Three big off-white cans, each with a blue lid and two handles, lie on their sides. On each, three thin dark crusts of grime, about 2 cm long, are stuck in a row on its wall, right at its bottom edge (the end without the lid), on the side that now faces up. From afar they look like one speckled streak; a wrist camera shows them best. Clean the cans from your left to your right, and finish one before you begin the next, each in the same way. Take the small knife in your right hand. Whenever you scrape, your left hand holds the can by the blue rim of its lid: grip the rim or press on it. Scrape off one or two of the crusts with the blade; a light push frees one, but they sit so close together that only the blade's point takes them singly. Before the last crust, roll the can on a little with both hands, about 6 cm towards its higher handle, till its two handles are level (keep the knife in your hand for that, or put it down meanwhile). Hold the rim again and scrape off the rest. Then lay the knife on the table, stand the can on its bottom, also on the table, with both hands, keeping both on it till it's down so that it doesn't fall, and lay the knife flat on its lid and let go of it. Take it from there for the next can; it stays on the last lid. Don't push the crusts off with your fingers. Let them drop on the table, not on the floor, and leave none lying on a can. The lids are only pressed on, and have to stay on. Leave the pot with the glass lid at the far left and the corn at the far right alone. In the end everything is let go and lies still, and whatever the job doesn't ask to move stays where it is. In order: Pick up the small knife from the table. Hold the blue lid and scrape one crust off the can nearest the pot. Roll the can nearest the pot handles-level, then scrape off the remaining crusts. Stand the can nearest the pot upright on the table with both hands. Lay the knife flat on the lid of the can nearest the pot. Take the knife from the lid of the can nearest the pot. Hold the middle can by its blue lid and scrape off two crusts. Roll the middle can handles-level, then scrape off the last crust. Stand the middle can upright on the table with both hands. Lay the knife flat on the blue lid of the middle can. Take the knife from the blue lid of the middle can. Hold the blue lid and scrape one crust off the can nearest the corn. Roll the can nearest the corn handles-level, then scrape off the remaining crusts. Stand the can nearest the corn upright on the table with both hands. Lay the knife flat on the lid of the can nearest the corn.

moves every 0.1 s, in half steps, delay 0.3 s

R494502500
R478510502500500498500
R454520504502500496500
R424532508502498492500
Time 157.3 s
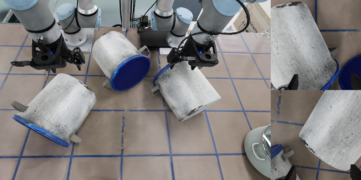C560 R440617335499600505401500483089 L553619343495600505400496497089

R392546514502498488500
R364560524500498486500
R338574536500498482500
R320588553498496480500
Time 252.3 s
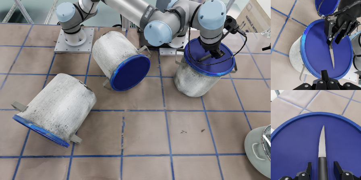C560 R598626377549582531552501415040 L632597356449581530472452583001

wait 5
R504504500
R506506500
R506508502
R506510502
R506510502
R506510502500502500500
R506510502
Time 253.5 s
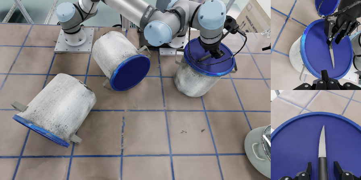C560 R599627377549582531552501415040 L632597356449581530472452583001

R506510502
R506510502
R506508502
R504510502500500500487
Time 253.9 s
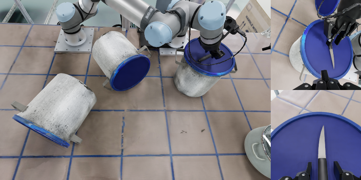C560 R599627377549581531552501415040 L632597356449581530472452583001

R504510502500500500487
R504510502500500500487
R502512502
R502512502
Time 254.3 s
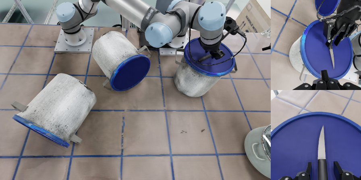C560 R600628377549581530552501414040 L632597356449581530472452583001

R502510500
R502510500
R500508500
R500508500
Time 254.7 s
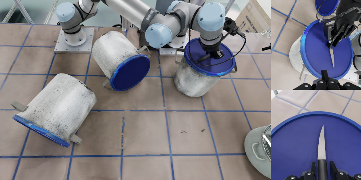C560 R600629377549581530552501414027 L632597356449581530472452583001

R500506500
R500504500
hold
hold
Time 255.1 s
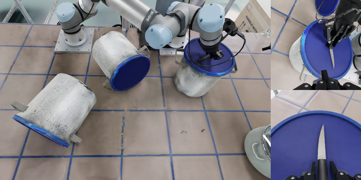C560 R600630377549581530552501414027 L632597356449581530472452583001

hold
R500502500500500500473
R502502500500500500473
R502502502500500500473
hold
R502498502500500500483
